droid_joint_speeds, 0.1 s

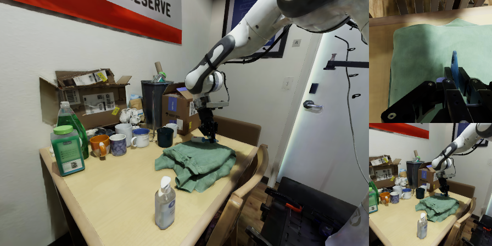R joints -25 34 7 -100 -8 106 -9, 497 -186 115, -47 8 -88, 10 99 3, 10. Camera 189 407 424, 61 -72 -33, -75 -66 5

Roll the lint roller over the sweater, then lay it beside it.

[0.15, -0.06, 0.08, -0.11, 0.08, 0.05, 0.17, 1.00]
